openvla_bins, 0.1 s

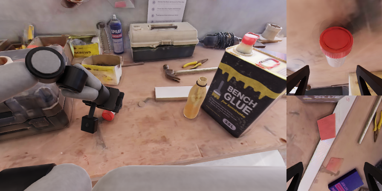R 449 -207 370, -20 62 76, -48 -74 47, 89. L -116 30 508, 14 33 94, -95 -21 21, 70. Base. Camera 439, 0 -70 -71

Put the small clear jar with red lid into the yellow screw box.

128 128 128 128 128 128 252 127 129 131 129 127 127 200 128 128 128
